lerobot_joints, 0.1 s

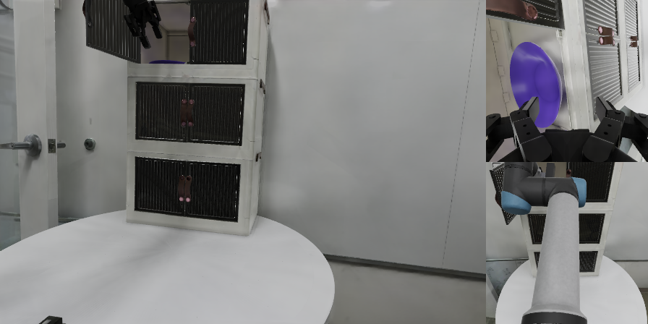R joints -183 -61 50 -121 -94 94, 838 72 641, 66 -10 -75, -74 11 -66, 70. Camera 45 -376 351, 98 16 -11, 17 -98 5
{"j1.pos": -183.1, "j2.pos": -60.7, "j3.pos": 50.2, "j4.pos": -121.0, "j5.pos": -93.8, "j6.pos": 94.1, "grip.pos": 82}

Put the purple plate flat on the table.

{"j1.pos": -184.2, "j2.pos": -59.6, "j3.pos": 49.5, "j4.pos": -121.7, "j5.pos": -91.0, "j6.pos": 91.0, "grip.pos": 34}
